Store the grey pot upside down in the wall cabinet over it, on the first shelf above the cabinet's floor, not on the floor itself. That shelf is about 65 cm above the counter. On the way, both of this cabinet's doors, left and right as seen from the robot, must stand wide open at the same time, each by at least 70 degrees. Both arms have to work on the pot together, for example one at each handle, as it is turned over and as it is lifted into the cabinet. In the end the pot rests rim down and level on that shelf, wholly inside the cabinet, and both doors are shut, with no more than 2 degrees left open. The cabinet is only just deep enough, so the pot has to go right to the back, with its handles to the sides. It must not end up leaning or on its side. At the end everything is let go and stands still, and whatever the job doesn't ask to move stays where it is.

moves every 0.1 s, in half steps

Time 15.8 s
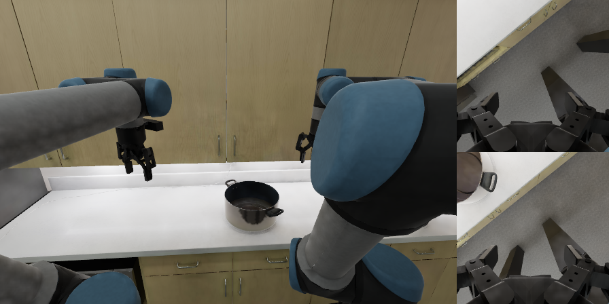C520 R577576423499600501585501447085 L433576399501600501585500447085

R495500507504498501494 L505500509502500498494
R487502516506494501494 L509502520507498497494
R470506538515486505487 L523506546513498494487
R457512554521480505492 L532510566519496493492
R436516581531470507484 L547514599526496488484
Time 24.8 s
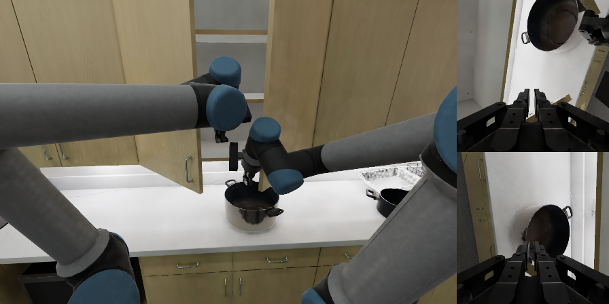C520 R517594436494578563500437578008 L491555438481575563525566429008

R521506643535542445500 L431464610494456574500
R552504616528546450500 L419482572489462565500
R566504567517540460500 L423500526484474546500
R554506539511530467500 L440500510484478534500
R542510503500518476500 L461502492482482521500
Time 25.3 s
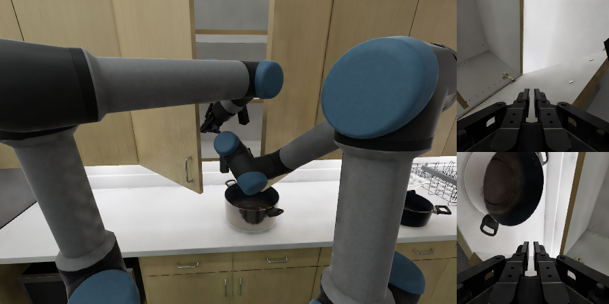C520 R527595456538561570497426567008 L476551450438563547514567427008

R536514488496514477500 L470502485483482517500
R527514474488510486500 L479504480482480511500
R521512471487508492500 L481506479484480510500
R522512467486508498500 L479508478485478508500
R527510468488510498500 L473510477485478508500
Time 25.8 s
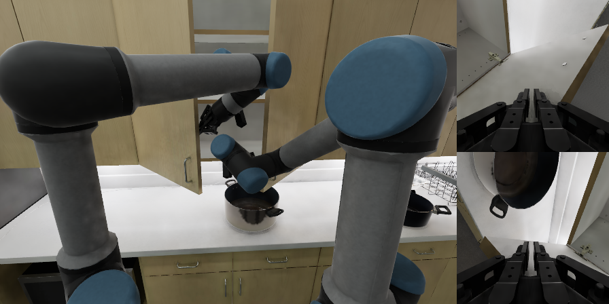C520 R534598451549562561495432573008 L471552445427562528520559421008

R538510466487512496500 L459510475483474505500
R544508465487512494500 L450510472481474505500
R557506461485514492500 L434510469479474505500
R566504458487516492500 L424510469477476506500
R580502454487518496500 L409510471475476504500
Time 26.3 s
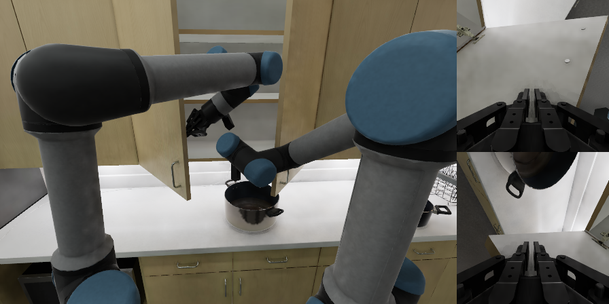C520 R545599443558565549501440580008 L458554438421562504533547418008

R589502454488518500500 L403512472476478500500
R596498455491518509500 L395512473476480496500
R598498457493518515500 L391512474479482495500
R608494461495520517500 L384510477481484491500
R615492464498522514500 L382510479484486487500
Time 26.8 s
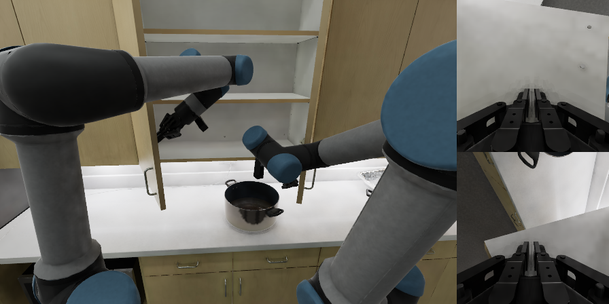C520 R564599434558572537515445582008 L437556433424563484545533417008

R628488474497524508500 L381510483488488484500
R633490479494522501500 L383510487493490483500
R635490490488522498500 L386510492499492480500
R635490494487520496500 L388510494504494478500
R632488501482518497500 L391510498507496479500
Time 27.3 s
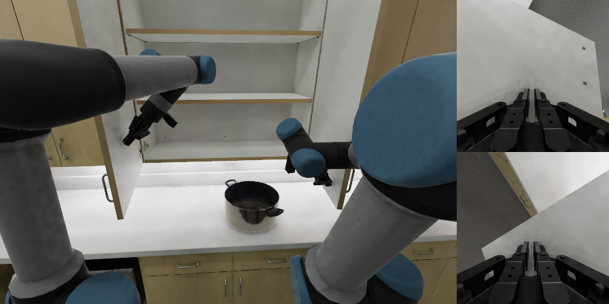C520 R597596431563575520531451582008 L409558431436573476555522419008

R631488505480516497500 L392510501509498481500
R626488512480512499500 L398510504513502484500
R623490518480510499500 L402510506515504484500
R592492517486506500500 L424508506512504490500
R566494515490506500500 L443506503507500495500
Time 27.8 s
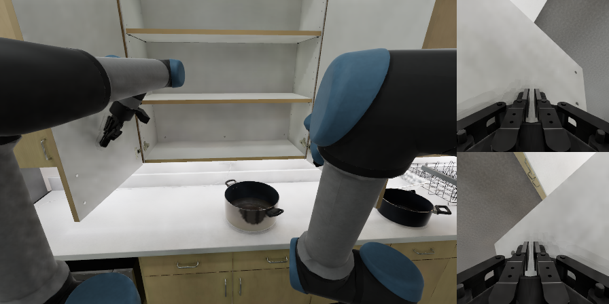C520 R622594434565576504538463585008 L389560433445582484556522421008

R529496507 L474502500
R513498504 L486500498
hold
hold
hold
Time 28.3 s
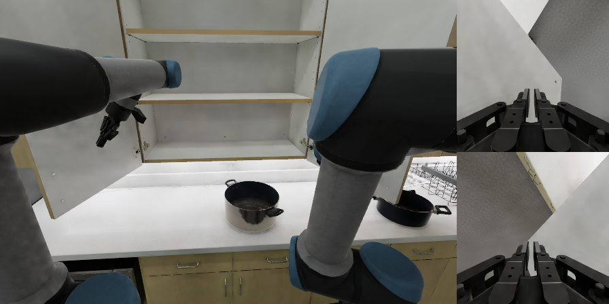C520 R625593434565576503539464585008 L387560433445582484557523421008

hold
hold
R493508503502500502540 L506506499500502498540
R487514506503500505540 L515510496499504496540
R464534523508500513540 L533530499498508488540
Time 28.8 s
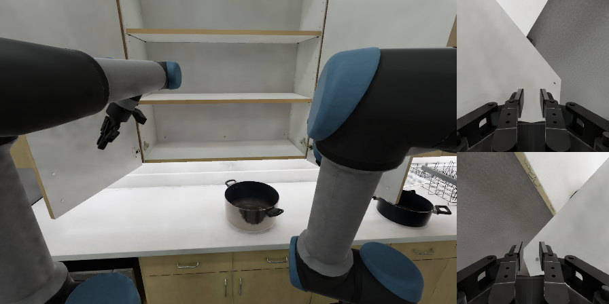C520 R623595435563577504540463584028 L388562432446583484556521420029

R445550538509502522540 L544548505499512484540
R418574558513504531540 L559580512502514476536
R404584567512506536538 L565598515504516474524
R393592572514508539525 L570614517507516471512
R391592573512510540513 L570618519509516469500
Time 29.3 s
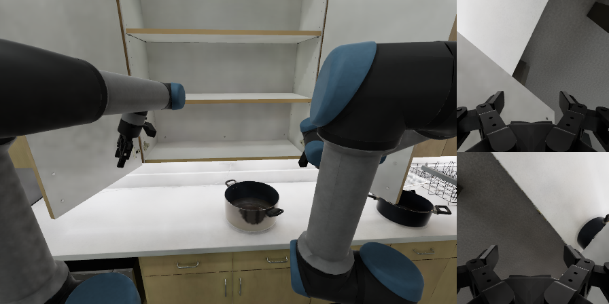C520 R604612448543590509552467579084 L400582435461592491550513415072

R387592571512512540500 L567622521509516469500
R385590571510514540500 L568622519511516469500
R384588568508516540500 L566624519511516471500
R384588568506518539500 L566624517513518472500
R384588566503518541500 L564622516512518474500
